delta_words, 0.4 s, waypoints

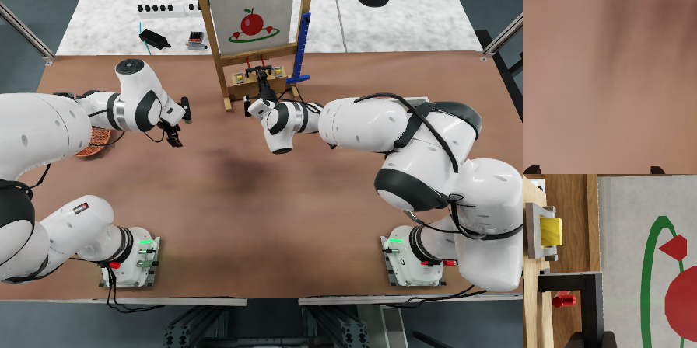R -20 674 689, -24 -5 97, 1 -100 -5, 14. L -338 775 455, 0 100 0, 23 0 -97, 71. Camera 928, -1 93 36, 100 1 0

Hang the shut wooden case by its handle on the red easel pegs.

R left 3 away 13 close 14 L right 0 close 1
